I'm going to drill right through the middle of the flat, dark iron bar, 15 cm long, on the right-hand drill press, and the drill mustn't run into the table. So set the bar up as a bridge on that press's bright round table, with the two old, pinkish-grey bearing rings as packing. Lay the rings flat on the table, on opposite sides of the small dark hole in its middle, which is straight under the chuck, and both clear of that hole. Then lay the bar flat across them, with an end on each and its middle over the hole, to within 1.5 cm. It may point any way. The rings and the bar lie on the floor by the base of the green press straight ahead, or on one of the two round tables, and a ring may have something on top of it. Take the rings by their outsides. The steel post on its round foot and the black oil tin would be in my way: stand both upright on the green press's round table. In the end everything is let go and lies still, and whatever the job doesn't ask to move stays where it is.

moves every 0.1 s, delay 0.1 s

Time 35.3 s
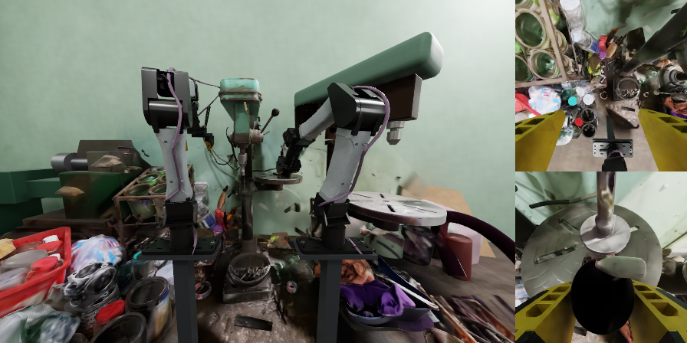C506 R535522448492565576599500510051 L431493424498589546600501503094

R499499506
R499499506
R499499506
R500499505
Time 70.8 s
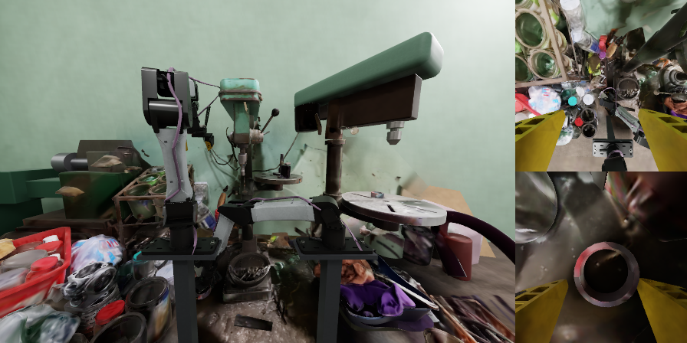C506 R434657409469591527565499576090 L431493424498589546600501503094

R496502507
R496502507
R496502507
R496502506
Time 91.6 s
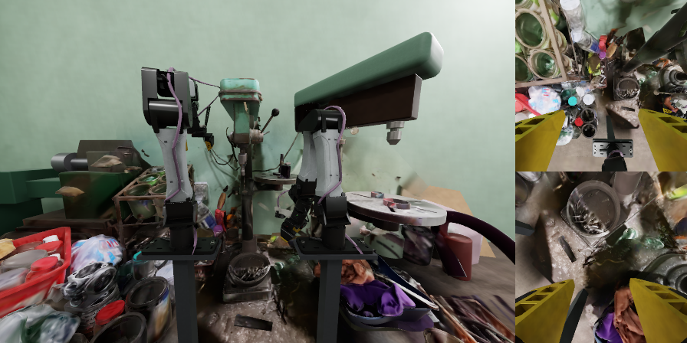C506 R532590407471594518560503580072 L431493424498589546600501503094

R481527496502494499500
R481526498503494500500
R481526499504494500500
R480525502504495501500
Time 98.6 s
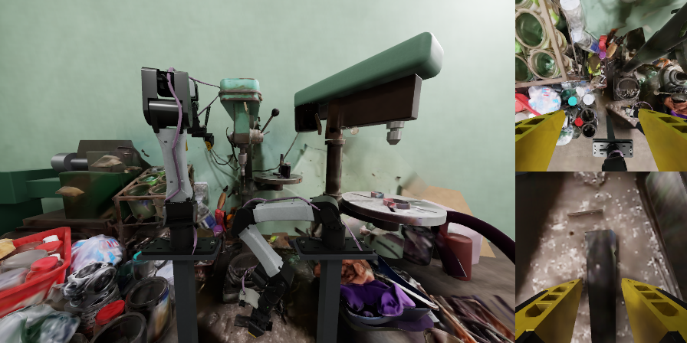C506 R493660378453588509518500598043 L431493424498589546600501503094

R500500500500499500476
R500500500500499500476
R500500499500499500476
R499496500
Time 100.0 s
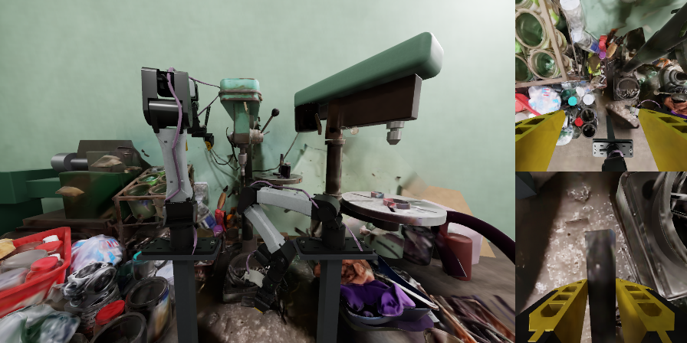C506 R500643385459591509523501597034 L431493424498589546600501503094

R519439534501500501490
R523440530501502502490
R526441527500504502490
R529442523500506503490
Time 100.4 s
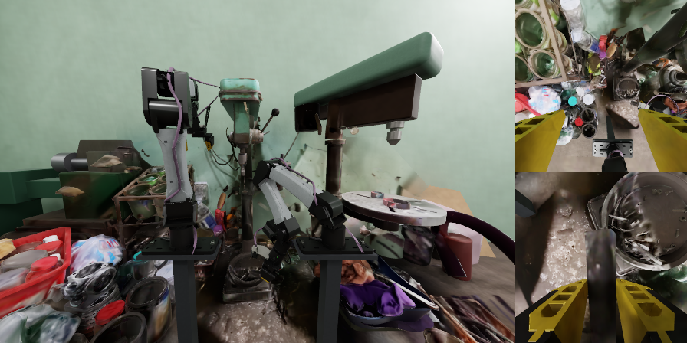C506 R508624398460591513531500595034 L431493424498589546600501503094

R532442520500507502490
R534443517500509503490
R536444516499510503490
R538445512499511503490
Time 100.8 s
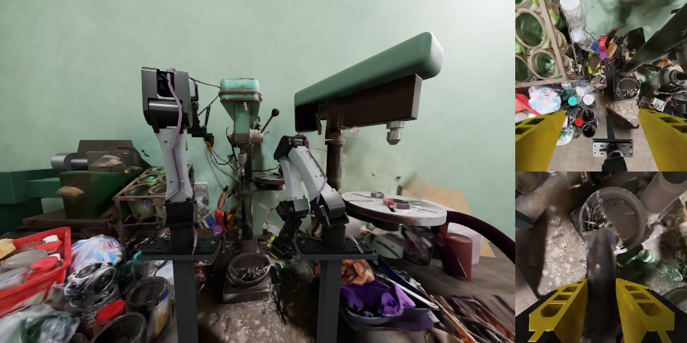C506 R520605407462590521544498590034 L431493424498589546600501503094

R539446508498512503490
R540446501497513503490
R540448495496513504490
R540448490495514504490
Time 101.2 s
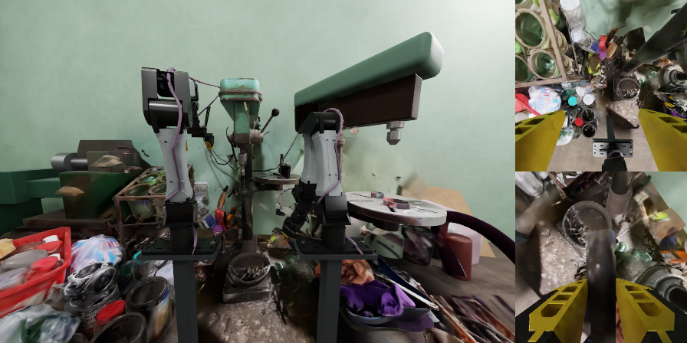C506 R535586414465588531560495580034 L431493424498589546600501503094

R538447489495514505490
R537444490496515505490
R536442490497515505490
R535442487497515504490
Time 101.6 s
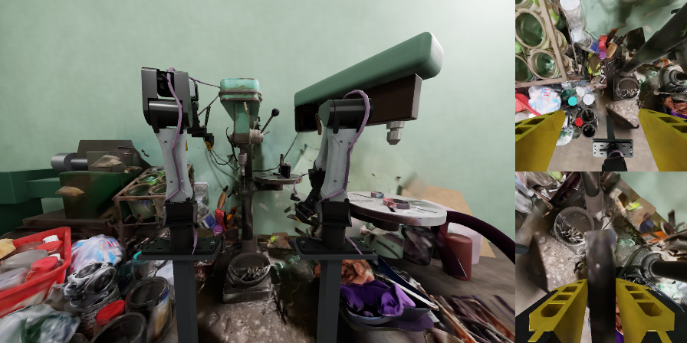C506 R550569414472588537576497565034 L431493424498589546600501503094

R534441486498516504490
R531445486498515504490
R529448487499514504490
R523456489499511504490
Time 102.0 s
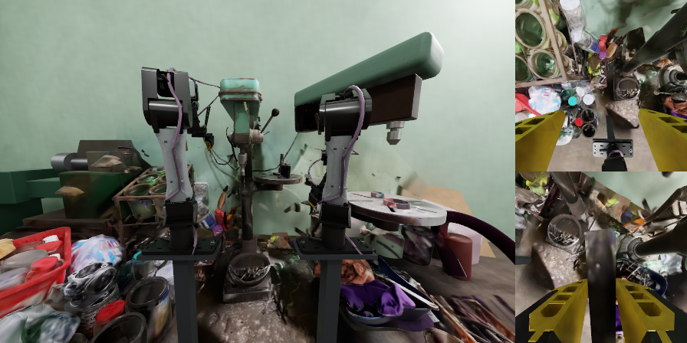C506 R565553411480589541588498547034 L431493424498589546600501503094

R520462491500509503490
R518466493502508502490
R519467494503508502490
R522468495504508501490
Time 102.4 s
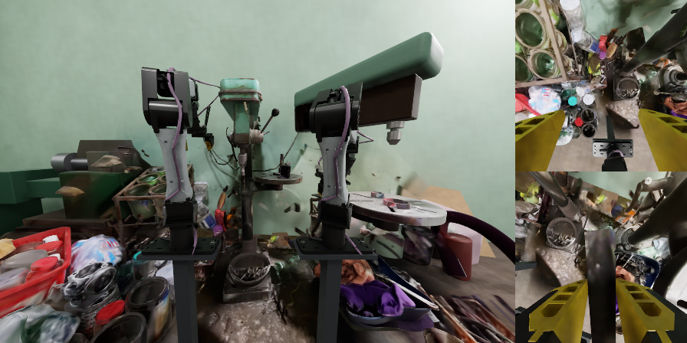C506 R573543407484590540594502535034 L431493424498589546600501503094

R524469496504507501490
R525472496505506500490
R525474496505506500490
R526476495506505500490
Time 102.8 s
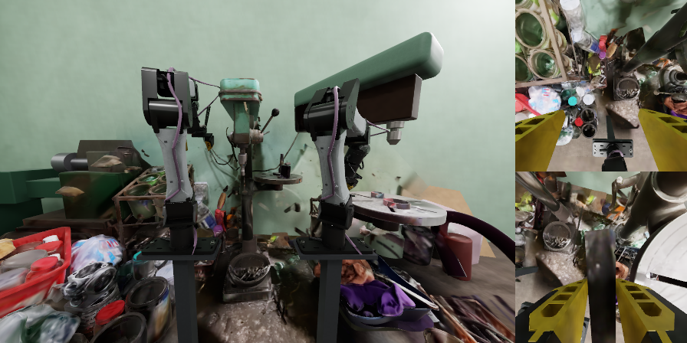C506 R582537404488591541597502524034 L431493424498589546600501503094

R527477495506504500490
R529479495506504499490
R529480495506503499490
R531481496507503498490
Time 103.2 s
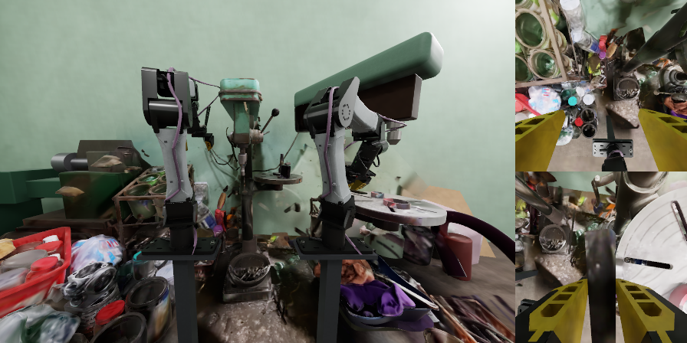C506 R592534401490590541599504515034 L431493424498589546600501503094

R532482497507504498490
R534484498507505498490
R535485499507505497490
R537486501507507497490
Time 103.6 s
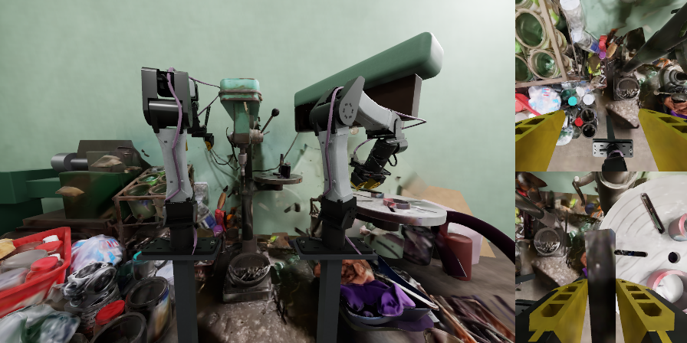C506 R603532398493590543600504508034 L431493424498589546600501503094

R538487502507508497490
R541488505507509496490
R545488507507511496490
R546489511506513495490
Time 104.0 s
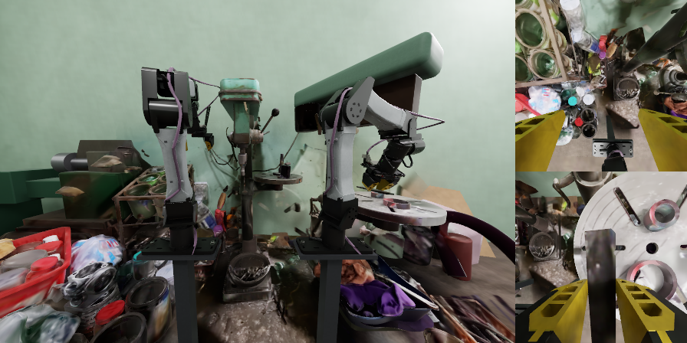C506 R614533396496590544600505499034 L431493424498589546600501503094

R547490514506515495490
R545491517505515495490
R544493518505514495490
R540494521504512495490
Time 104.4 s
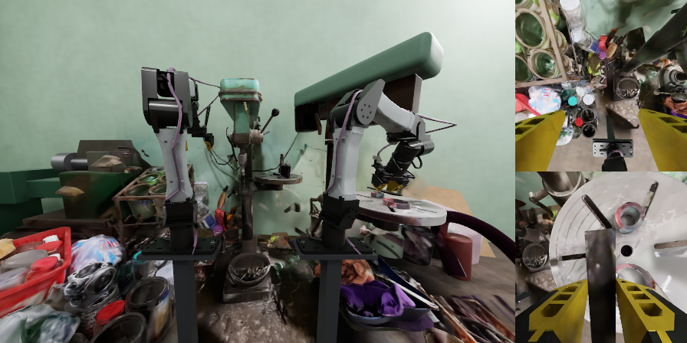C506 R626534399501589545599506486034 L431493424498589546600501503094

R537495523504510494490
R532494525503508494490
R529493525504506494490
R523490519504505494490
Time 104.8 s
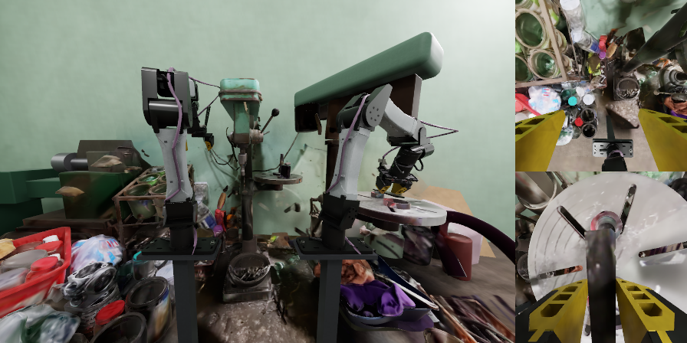C506 R634538404505590544597506478034 L431493424498589546600501503094

R519490518505502493490
R516490517506500493490
R515490517506499493490
R512492513506499494490
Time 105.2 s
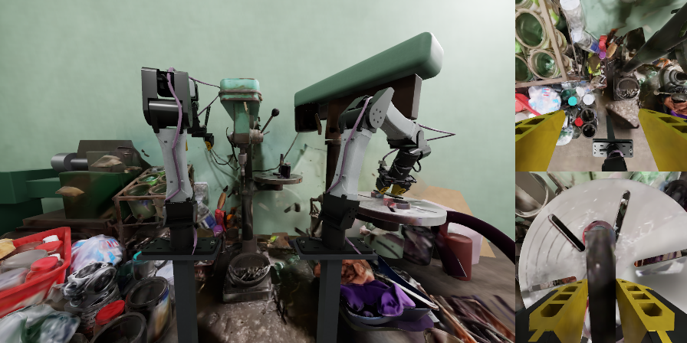C506 R637540407506589544597505476034 L431493424498589546600501503094

R510492510505499494490
R508492508505498494490
R504495507505496495490
R500497506505494496490
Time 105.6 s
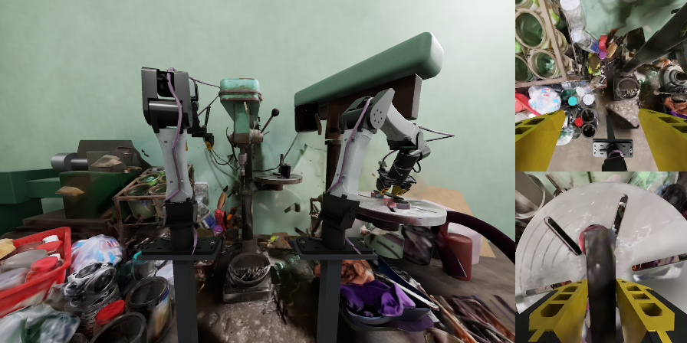C506 R638540408508589545597504477034 L431493424498589546600501503094

R498499505505493497490
R499497505505494497490
R499496504504496498490
R499496505504497499490
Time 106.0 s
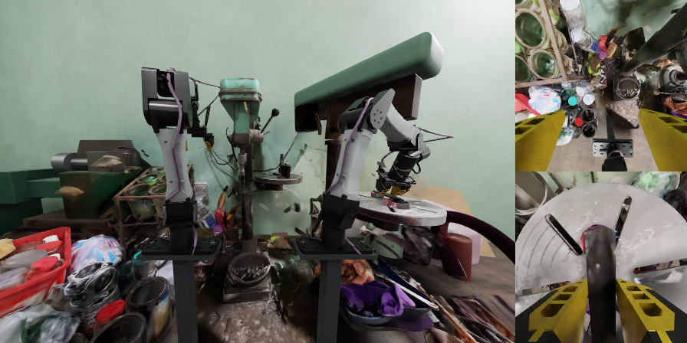C506 R638541409507588546598502481034 L431493424498589546600501503094

R499496504504498499490
R499496504504498499490
R499496504504498499490
R499495504503499499490
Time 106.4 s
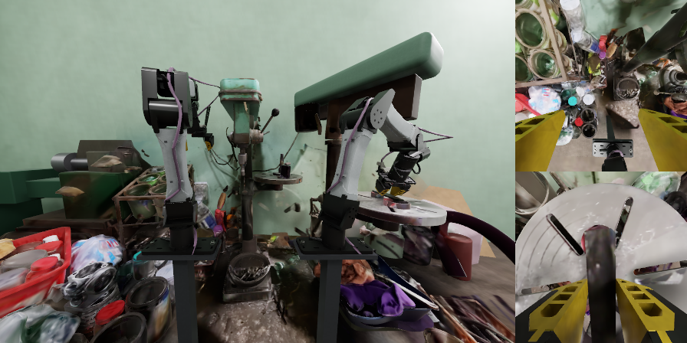C506 R638541409507588547598502482034 L431493424498589546600501503094

R500495503
R500495502
R501495501
R501496501
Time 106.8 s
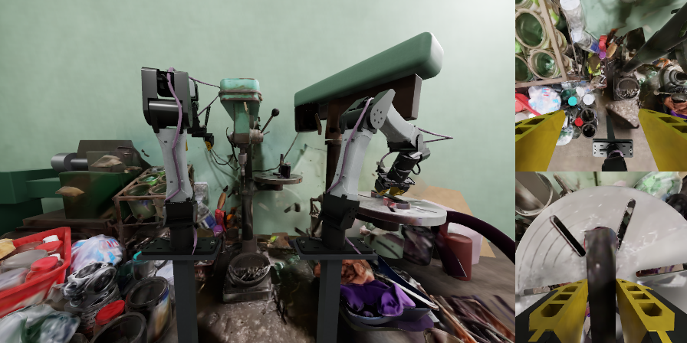C506 R637541410506587549599503483034 L431493424498589546600501503094

R502495501
R502496500
R502496500
R501496500
R501496500
R501497500
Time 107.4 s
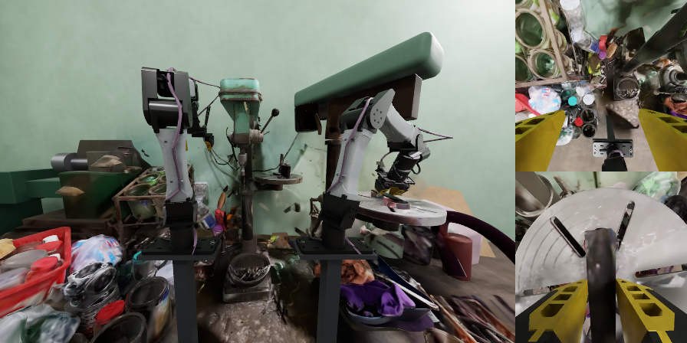C506 R637541410507587549599502483034 L431493424498589546600501503094

hold
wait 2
R501503500
R501505500498500500490
R501506499
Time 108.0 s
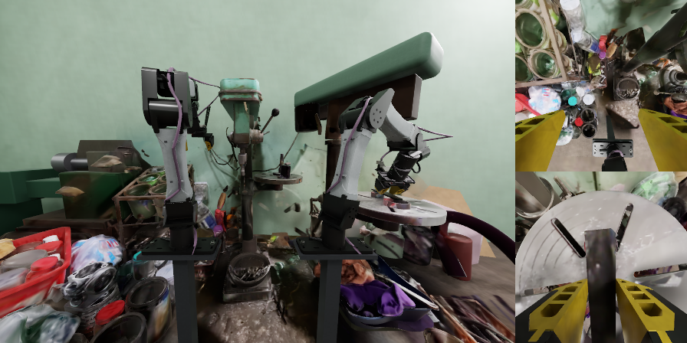C506 R638540410507587550599501483034 L431493424498589546600501503094

R501508498496500501490
R501508498496500501490
R501508498497500501490
R500507499497500501520
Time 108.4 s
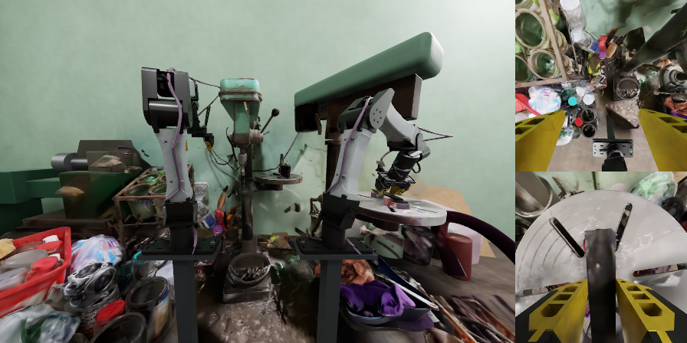C506 R638540410508587549599501483034 L431493424498589546600501503094

R500507499497500501520
R500507499497500501518
R500508499497500502500
R500507499497500502500
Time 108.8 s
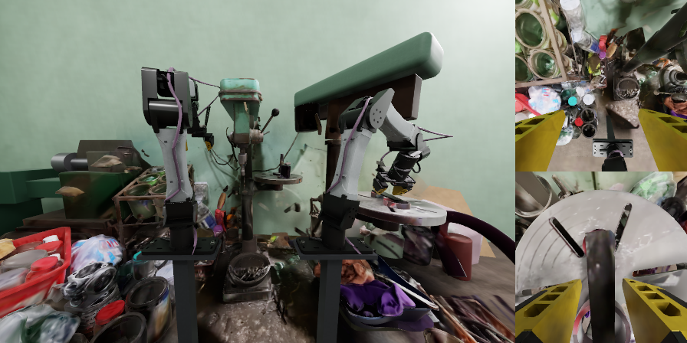C506 R638540410508587549599500483054 L431493424498589546600501503094

R500507499
R500501499
R500493499
R496486492503503500500
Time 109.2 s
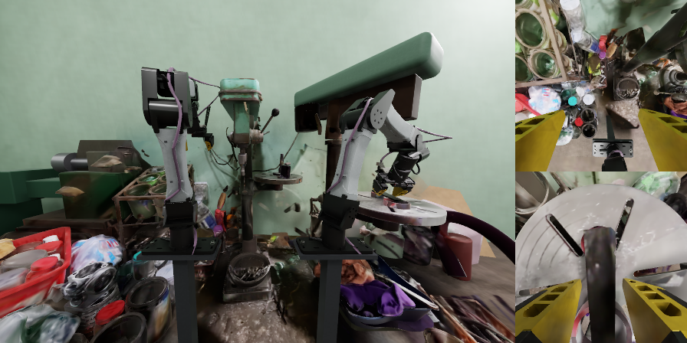C506 R638541410507588547599501483054 L431493424498589546600501503094

R492484485506506499500
R485484476509509499500
R482480473512512498500
R481479476513513496500
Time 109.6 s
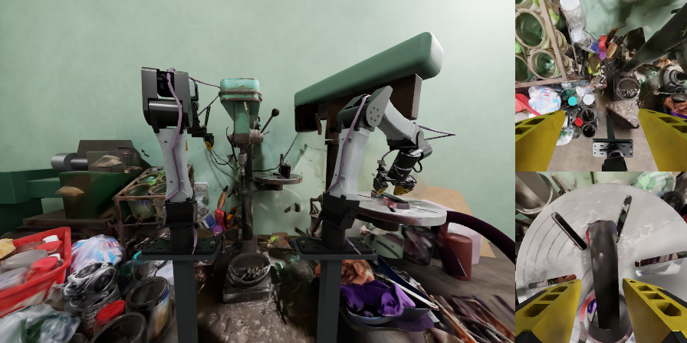C506 R635539405510587549597501478054 L431493424498589546600501503094

R479480481513513496500
R475482488512513496500
R474483492511513497500
R472483498509513498500
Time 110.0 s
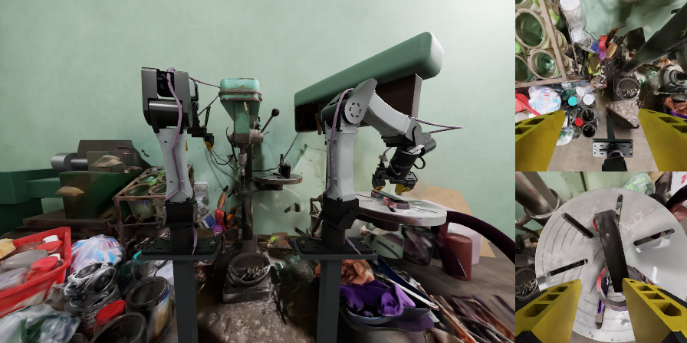C506 R627534398520582554594500465054 L431493424498589546600501503094

R473484502507512498500
R482490503505509499500
R483494505502508500500
R486497504500508501500
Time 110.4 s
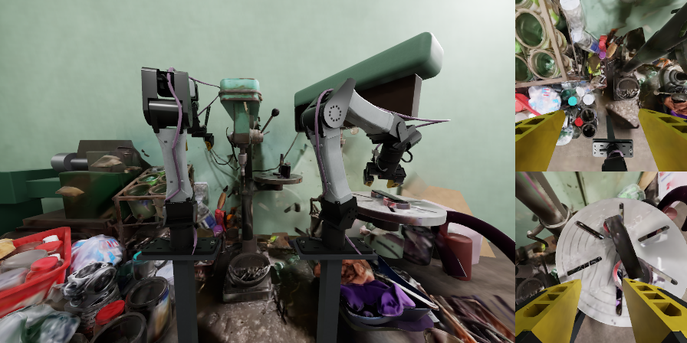C506 R619528398528578557590500456054 L431493424498589546600501503094

R484497504499507501500
R488497501500506501500
R490499500499506501500
R490502499499506502500
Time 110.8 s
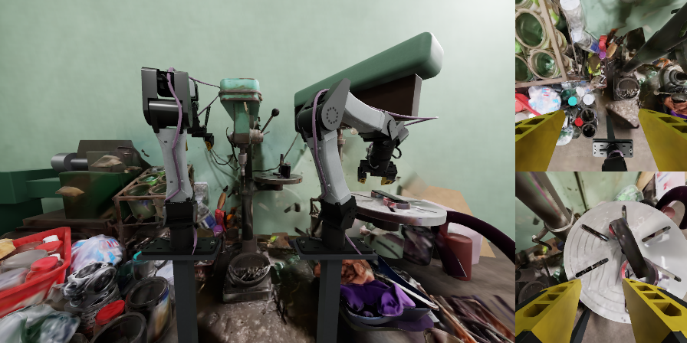C506 R615526400530578555588500452054 L431493424498589546600501503094

R489503501499505502500
R490502500499504502500
R491501500499504502500
R491501500499504502500
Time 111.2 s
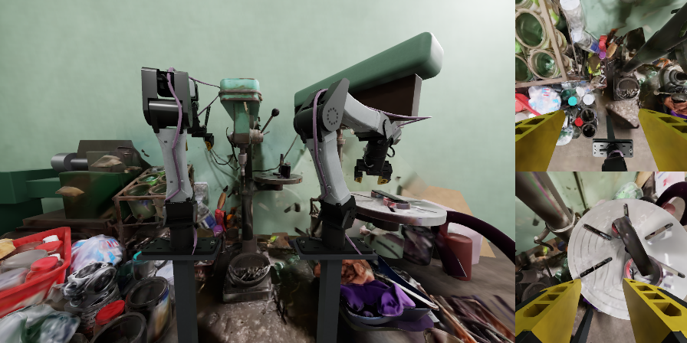C506 R612526402530579553587500450054 L431493424498589546600501503094

R492500500499503501500
R495500498
R497500497
R499500497
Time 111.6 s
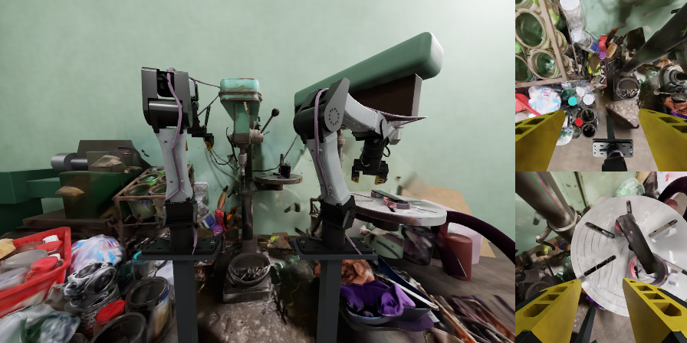C506 R610526402530580552586501449054 L431493424498589546600501503094

R499500498
R499500498
R499499498
R499500498
R499501499
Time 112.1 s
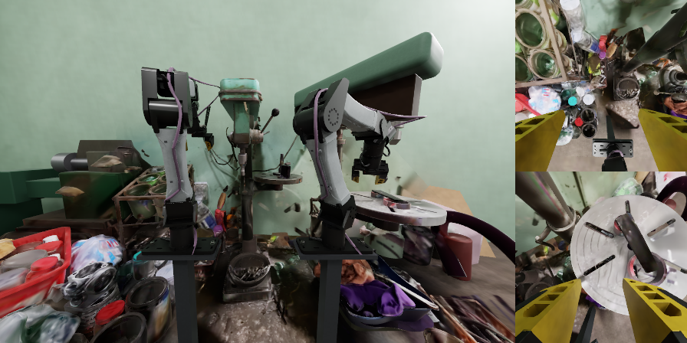C506 R610526402531580552585501448054 L431493424498589546600501503094

R499502499
hold
hold
hold
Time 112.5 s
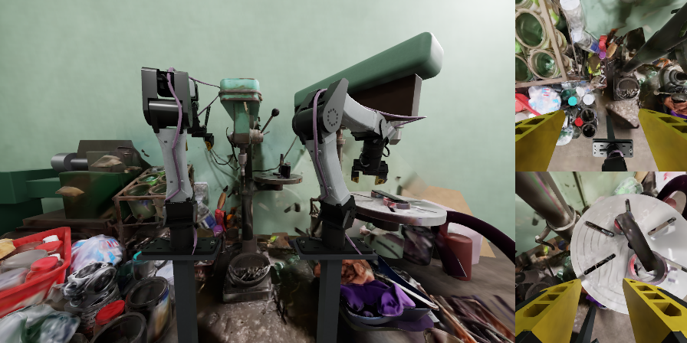C506 R610526402531580552585501448054 L431493424498589546600501503094

hold
hold
hold
hold
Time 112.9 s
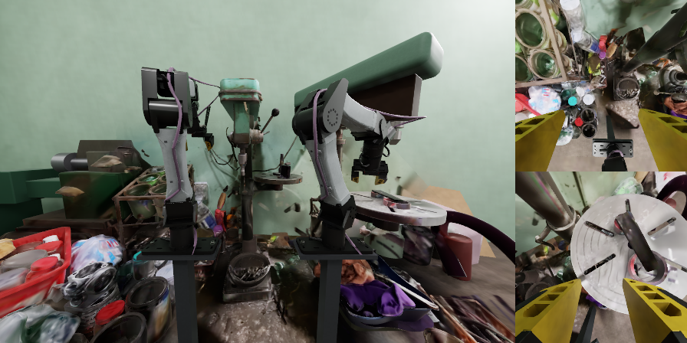C506 R610526401531580552585501448054 L431493424498589546600501503094

hold
hold
hold
hold
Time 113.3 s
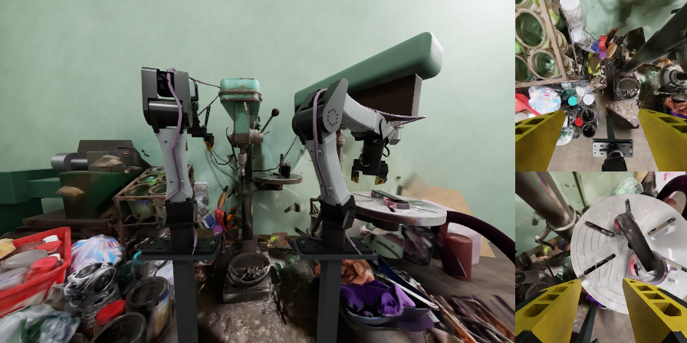C506 R610526401531580552585501448054 L431493424498589546600501503094

hold
hold
hold
hold
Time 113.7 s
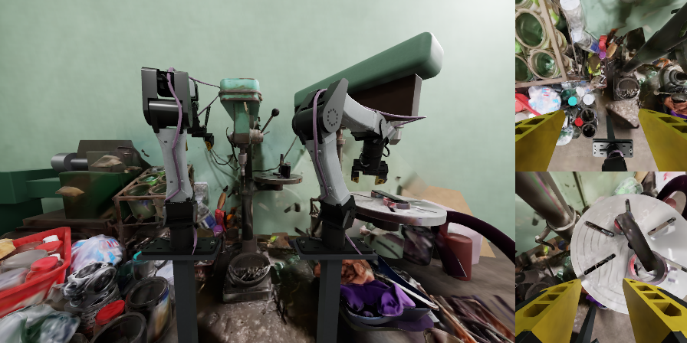C506 R610526401531580552585501448054 L431493424498589546600501503094

done
